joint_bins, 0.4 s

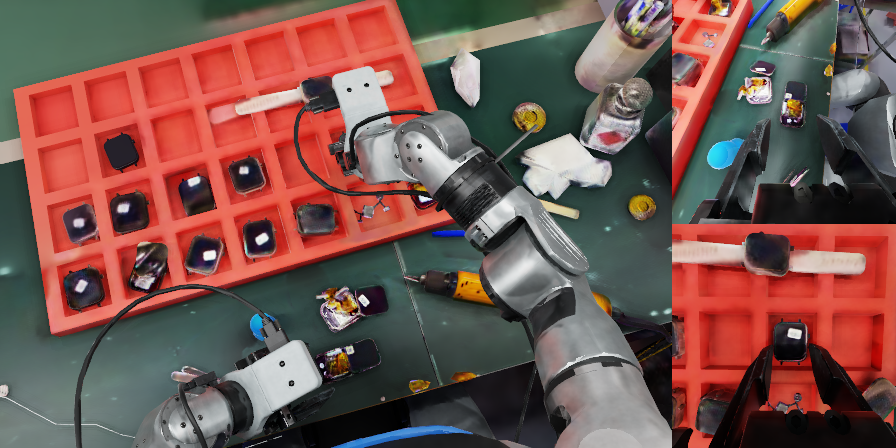R joints -61 -19 30 41 77 55 -39, 393 -93 31, 45 2 -89, 3 -100 -1, 36. L joints -1 52 -32 -47 -11 45 -36, 148 28 42, 15 -72 -68, -98 -22 1, 48. Camera 102 14 716, 29 -8 -96, -26 -97 0

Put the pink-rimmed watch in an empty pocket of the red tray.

129 129 128 127 128 127 127 151 128 129 127 128 127 128 129 148
